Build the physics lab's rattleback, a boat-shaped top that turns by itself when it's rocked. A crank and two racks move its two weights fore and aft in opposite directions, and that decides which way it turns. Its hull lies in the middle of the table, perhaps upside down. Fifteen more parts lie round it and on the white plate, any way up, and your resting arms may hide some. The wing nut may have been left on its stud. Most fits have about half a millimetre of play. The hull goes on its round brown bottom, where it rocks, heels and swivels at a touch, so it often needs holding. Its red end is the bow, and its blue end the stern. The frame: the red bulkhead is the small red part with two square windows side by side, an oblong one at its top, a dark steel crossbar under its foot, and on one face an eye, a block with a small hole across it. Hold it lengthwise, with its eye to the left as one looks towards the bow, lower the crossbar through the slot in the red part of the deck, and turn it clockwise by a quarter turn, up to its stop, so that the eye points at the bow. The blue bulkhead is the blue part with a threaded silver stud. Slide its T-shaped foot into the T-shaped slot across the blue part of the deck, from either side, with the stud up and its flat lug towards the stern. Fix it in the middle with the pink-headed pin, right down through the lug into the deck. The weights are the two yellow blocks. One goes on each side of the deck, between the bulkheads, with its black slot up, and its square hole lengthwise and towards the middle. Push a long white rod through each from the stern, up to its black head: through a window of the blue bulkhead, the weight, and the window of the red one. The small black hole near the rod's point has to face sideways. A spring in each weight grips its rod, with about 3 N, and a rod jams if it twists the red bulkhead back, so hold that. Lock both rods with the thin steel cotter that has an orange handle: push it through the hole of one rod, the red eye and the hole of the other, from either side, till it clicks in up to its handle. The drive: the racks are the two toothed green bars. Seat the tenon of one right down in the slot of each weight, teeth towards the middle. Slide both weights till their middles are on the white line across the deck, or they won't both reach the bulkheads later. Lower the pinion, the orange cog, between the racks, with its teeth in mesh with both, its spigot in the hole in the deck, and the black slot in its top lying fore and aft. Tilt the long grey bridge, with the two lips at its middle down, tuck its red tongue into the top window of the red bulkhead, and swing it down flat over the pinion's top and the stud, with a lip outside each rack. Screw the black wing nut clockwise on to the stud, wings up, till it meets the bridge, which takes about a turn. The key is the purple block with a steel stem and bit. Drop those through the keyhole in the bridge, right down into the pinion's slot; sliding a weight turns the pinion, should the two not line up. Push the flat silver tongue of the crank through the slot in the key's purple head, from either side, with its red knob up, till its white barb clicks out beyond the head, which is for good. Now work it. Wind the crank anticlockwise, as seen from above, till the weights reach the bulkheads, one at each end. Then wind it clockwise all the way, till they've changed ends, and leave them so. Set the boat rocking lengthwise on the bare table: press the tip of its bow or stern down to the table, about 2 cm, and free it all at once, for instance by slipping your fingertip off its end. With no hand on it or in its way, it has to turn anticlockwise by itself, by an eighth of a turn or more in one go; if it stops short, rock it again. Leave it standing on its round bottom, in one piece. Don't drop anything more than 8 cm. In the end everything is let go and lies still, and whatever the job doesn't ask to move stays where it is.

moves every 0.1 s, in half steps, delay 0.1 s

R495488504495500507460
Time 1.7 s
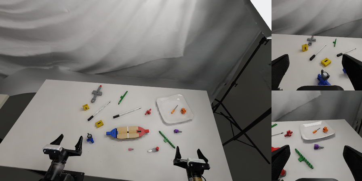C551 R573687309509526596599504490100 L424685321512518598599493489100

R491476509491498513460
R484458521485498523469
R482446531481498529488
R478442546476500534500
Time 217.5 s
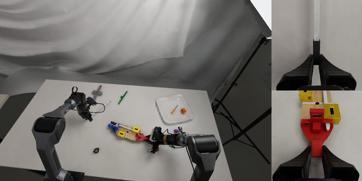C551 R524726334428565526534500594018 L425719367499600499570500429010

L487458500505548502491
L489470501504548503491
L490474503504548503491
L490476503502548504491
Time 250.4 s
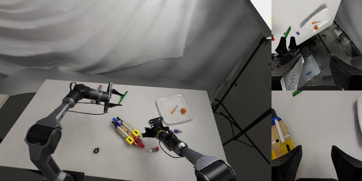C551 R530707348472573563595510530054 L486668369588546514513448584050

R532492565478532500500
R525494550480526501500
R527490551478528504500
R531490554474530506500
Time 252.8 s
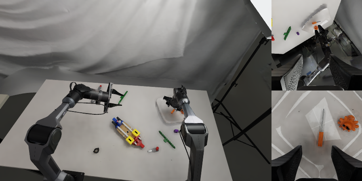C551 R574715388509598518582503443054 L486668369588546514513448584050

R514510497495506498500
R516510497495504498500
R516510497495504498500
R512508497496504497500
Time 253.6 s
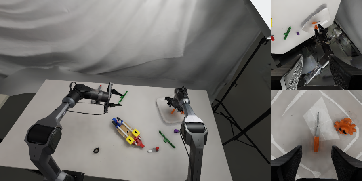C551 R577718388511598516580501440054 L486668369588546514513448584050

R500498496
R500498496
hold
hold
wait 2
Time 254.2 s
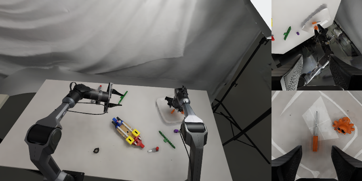C551 R578718388511598515580500440054 L486668369588546514513448584050

R495516504502504499482
R495530507502506499482
R492536506502506499489
R497538508
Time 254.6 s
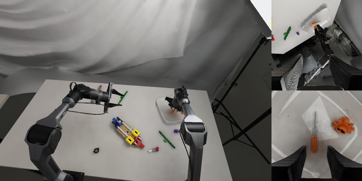C551 R578720388512598514578499438038 L486668369588546514513448584050

R499532507
R502528508
R503520505
R503520505
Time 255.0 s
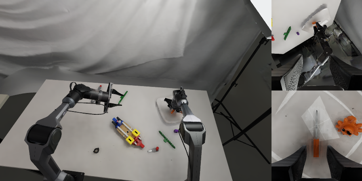C551 R577724389513598514578499437037 L486668369588546514513448584050

R504520505
R504524505
R504524505
R504518503
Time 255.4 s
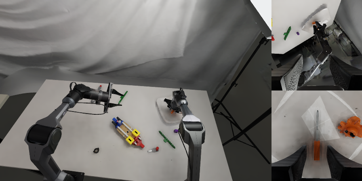C551 R577726389513598514578499437037 L486668369588546514513448584050

R505514502
R504508500
R504508500
R504508500
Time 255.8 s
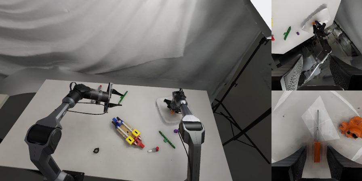C551 R577727389513598514578499437037 L486668369588546514513448584050

R504506503
R504504503
hold
hold
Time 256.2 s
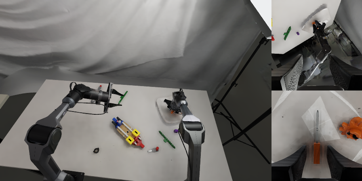C551 R578728389513598515578500437037 L486668369588546514513448584050

hold
hold
R499500498498502501463
R499500498500502500463
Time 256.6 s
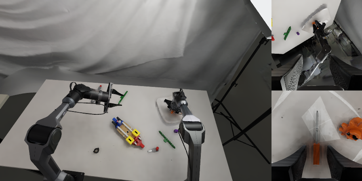C551 R578728389513598515578500437030 L486668369588546514513448584050

R500500500500502500476
R500498500500500500490
R500498500500500500490
R500498500500500500490
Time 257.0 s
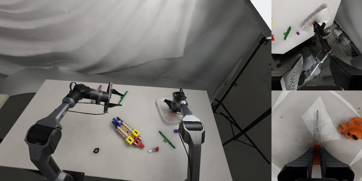C551 R578728389513598515578500437010 L486668369588546514513448584050

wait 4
R497478499 L516506501
R497456499 L532512502
R475438499502500508490 L527512505
R453426501505502515490 L519510506
R452440501505502515490 L509510509
R434452501508502521490 L507510510
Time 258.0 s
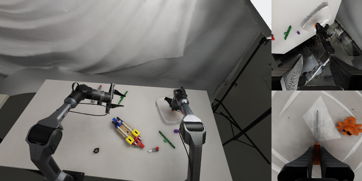C551 R576721389510598516576503436010 L489668368588546513515447584050

R417462498508504525490 L507510510
R411464497510506529490 L506508508
R403468494509508531490 L503504505
R402468495510508533490
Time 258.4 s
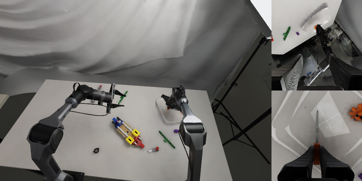C551 R566715389499598518574513434010 L490670369588546514514448584050

R409470496511508530490
R409468496511510532490
R406464495510512535490
R415466495509510531490
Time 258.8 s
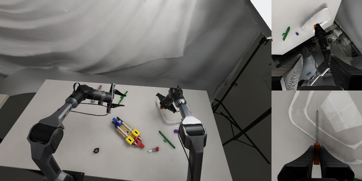C551 R553712387485596523567527431010 L490670369588546515513448584050

R414462493509512531490
R411460490508514534490
R420462490506512530490
R419458489505514533490
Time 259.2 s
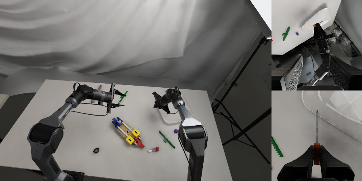C551 R541707386472592527557539427010 L490670369588546515513448584050

R415454486506514535490
R428458489506514530490
R427454487505514533490
R423450484503516534490
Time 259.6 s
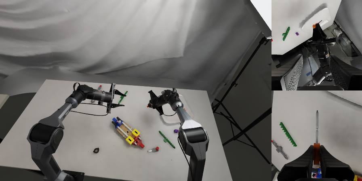C551 R530702383460586531544548424010 L490670369588546515513448584050

R436458487503514530490
R435454485501516533490
R430448481500518536490
R446458486501516529490
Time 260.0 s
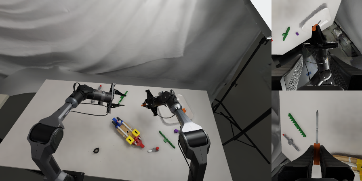C551 R520696381450579535530554421010 L490670369588546515513448584050

R446454484499518530490
R444452481498518532490
R454460484498516528490
R459458484498516528490
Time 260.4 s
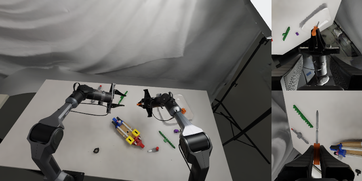C551 R512690378442572539514556418010 L490670369588546515513448584050

R462460485497516526490
R463460485496516524490
R471468490498512519490
R475472490498510519490
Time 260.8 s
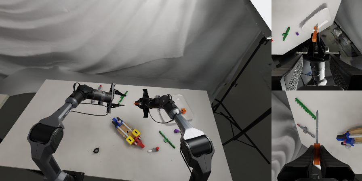C551 R508685376437566542501555416010 L490670369588546515513448584050

R477474489497510517490
R480476490497510517490
R480474492498510514490
R482476491498508514490
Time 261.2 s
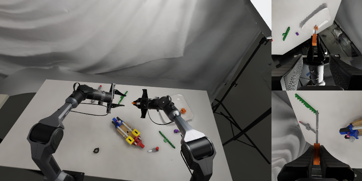C551 R505683374435562544493553415010 L490670369588546515513448584050

R482478491498508514490
R482480491499508512490
R487482495500506509490
R489486496501504506490
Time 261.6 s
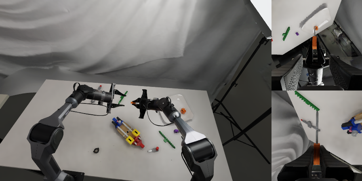C551 R503681373434559545488551415010 L490670369588546515513448584050

R492488497
R495490498
R495490498
R495490498
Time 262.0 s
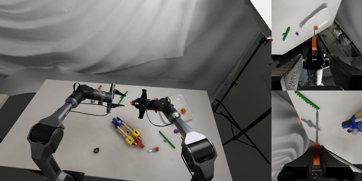C551 R503680373433559546487551415010 L490670369588546515513448584050

R495492498
R496496500
hold
hold
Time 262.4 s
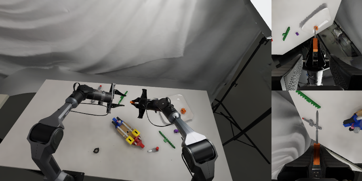C551 R502679373433558547485551415010 L490670369588546515513448584050

hold
hold
L514508502502502499479
L527516505502504499479
L529518506500504500489
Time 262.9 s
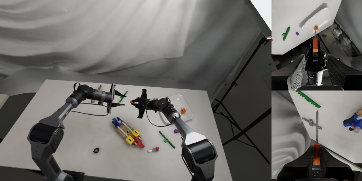C551 R502679373433557547485551415010 L491670369588546514514448584036

L529516508
L522512509
L520510508
L512506507
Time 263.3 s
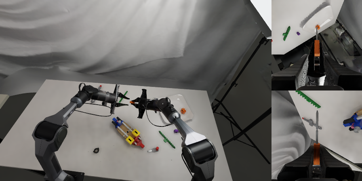C551 R502679373433557547485551415010 L495673369588546512516448584030

L512506507
L512506507
L515508508
L517508507
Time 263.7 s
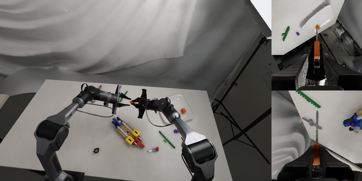C551 R502679373433557547485551415010 L498674369588546512516449584030

L512506507
L505504506
L501500506
L500500504
